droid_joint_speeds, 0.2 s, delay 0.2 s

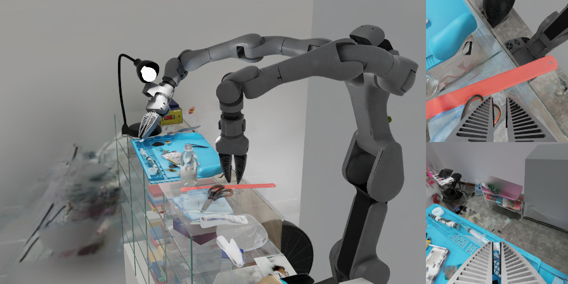R joints 29 -58 -120 -48 86 -23 49, 725 -398 52, 58 47 -66, 49 -85 -18, 11. L joints -47 24 136 -70 -46 -10 -72, 547 102 45, -12 -17 -98, -81 59 0, 22. Camera 1191 1560 768, -34 -87 -35, -93 36 0

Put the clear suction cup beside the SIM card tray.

[0.01, 0.00, 0.00, 0.00, 0.00, 0.00, 0.00, 0.95, 0.00, 0.00, 0.00, 0.00, 0.00, 0.00, 0.00, 0.81]
